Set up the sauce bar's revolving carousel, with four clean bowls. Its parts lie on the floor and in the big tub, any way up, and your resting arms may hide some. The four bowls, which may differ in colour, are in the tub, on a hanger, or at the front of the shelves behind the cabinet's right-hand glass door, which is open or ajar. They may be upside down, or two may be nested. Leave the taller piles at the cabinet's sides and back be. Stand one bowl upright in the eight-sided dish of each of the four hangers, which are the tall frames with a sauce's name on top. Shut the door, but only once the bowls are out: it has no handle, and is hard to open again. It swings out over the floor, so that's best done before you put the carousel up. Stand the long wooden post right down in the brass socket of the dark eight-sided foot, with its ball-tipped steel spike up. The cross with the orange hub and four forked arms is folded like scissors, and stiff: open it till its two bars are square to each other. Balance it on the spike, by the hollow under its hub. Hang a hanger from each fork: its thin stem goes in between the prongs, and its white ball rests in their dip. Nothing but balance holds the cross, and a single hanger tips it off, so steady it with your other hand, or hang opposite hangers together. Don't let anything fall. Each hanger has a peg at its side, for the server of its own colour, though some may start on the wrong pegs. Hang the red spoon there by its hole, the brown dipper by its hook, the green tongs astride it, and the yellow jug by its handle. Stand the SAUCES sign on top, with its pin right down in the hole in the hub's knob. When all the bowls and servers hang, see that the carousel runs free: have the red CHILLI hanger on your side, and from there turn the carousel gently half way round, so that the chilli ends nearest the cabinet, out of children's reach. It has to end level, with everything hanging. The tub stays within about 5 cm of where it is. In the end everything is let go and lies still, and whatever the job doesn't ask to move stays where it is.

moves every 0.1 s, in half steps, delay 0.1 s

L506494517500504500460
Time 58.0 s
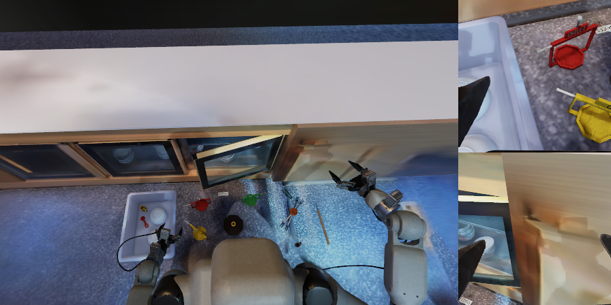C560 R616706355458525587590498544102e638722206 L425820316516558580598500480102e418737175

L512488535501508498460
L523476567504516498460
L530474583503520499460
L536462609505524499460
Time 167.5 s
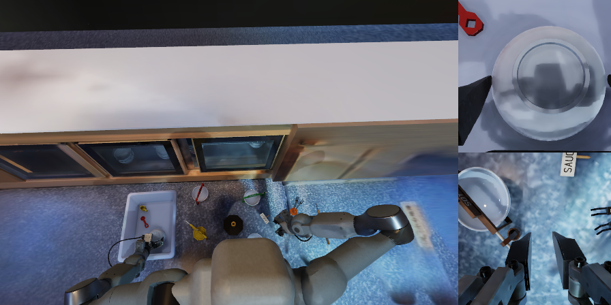C560 R572835309481598507577510564020e640689288 L386870307503582557600499496099e377725230

L500500500499502502460
L501500498500500500460
L501500498500500500460
L501500498500500500460
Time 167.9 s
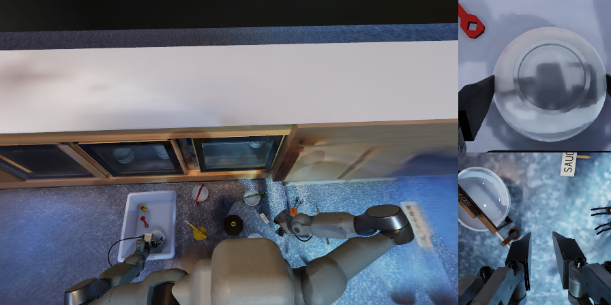C560 R572835309481598507577510564021e640689288 L386870308503582557600500495090e377725230

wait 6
R486494504496502507506 L503480499
R474488505493506512506 L500460500
R453480521491512520505 L501432503
R436472525488514525500 L504412505
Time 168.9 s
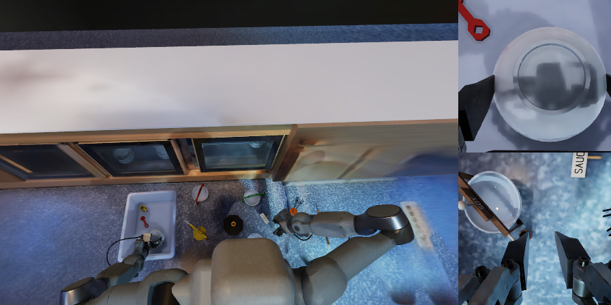C560 R569834308477597504577516562025e640689288 L385866307502582557600501495090e376721230

R419466531484518532500 L513410505502500497490
R406462531480522539500 L520418505504500493490
R402460538479522541500 L533434503507502488490
R401460535478522542500 L538446506509502484490
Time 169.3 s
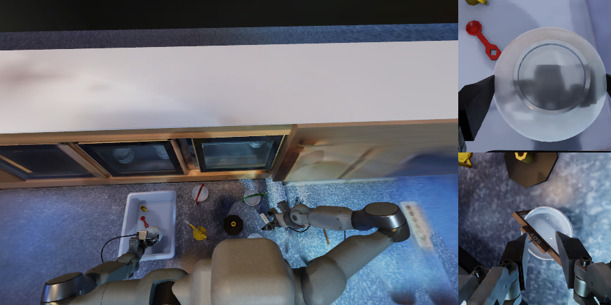C560 R549826312451587495577546544027e638691291 L386847309504581559600498496090e372702235

R401462535478522542500e490544517 L548456505509500480490
R403464531476522541500e488552516 L552456507511500477490
R398462531476524541500 L563448511517500471490
R398462531476524541500 L569442513519500467490
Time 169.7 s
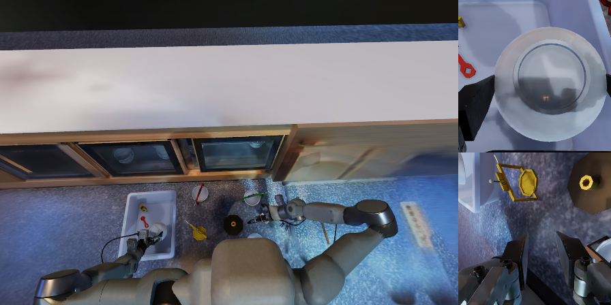C560 R527817318425565491563575521027e635699295 L396836311516573566598482495090e371695237

R398462528476522541500 L583430516523500460490
R401464528476522541500e473574514 L591420518525500457490
R399462527478522542500e473584507 L596420519526500455490
R399462527475524543500 L600418519527498453490
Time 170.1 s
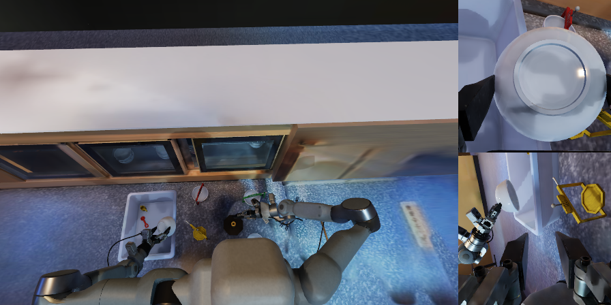C560 R505808324407538496538593497027e629712301 L413821315535552578589456490090e371695237

R399462527476522541500 L600418519528498452490
R404464525477522540500 L600416519528500452490
R421470521481518533500e463582492 L597414524530498453490
R435478516485514526500e469576482 L597408529530498453490e518582446
